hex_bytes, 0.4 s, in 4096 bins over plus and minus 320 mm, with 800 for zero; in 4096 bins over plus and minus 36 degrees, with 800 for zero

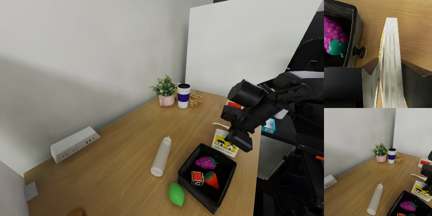R 242 341 309, -31 93 20, 53 0 85, 16. Camera 652, -2 53 85, 100 4 0

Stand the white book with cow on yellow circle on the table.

81D8037AF800800800E57
